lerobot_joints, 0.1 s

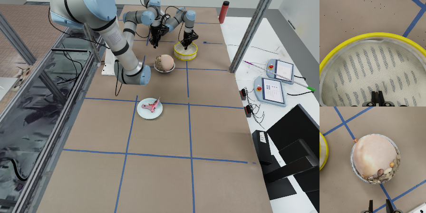R joints 22 -37 107 -119 105 105, 322 8 211, 0 0 -100, -51 -86 0, 27. L joints -45 -132 -76 -100 -120 0, 588 213 58, 0 0 -100, -83 -56 0, 9. Camera 422 -1139 995, -3 58 -82, 100 6 0
{"right_j1.pos": 22.1, "right_j2.pos": -36.8, "right_j3.pos": 107.1, "right_j4.pos": -118.9, "right_j5.pos": 104.7, "right_j6.pos": 104.8, "right_grip.pos": 31, "left_j1.pos": -45.0, "left_j2.pos": -131.9, "left_j3.pos": -75.6, "left_j4.pos": -99.5, "left_j5.pos": -120.3, "left_j6.pos": -0.3, "left_grip.pos": 11}

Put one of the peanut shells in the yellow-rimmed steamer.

{"right_j1.pos": 22.1, "right_j2.pos": -36.8, "right_j3.pos": 107.1, "right_j4.pos": -118.9, "right_j5.pos": 104.7, "right_j6.pos": 104.8, "right_grip.pos": 32, "left_j1.pos": -44.4, "left_j2.pos": -132.3, "left_j3.pos": -74.0, "left_j4.pos": -101.0, "left_j5.pos": -119.9, "left_j6.pos": -0.8, "left_grip.pos": 0}
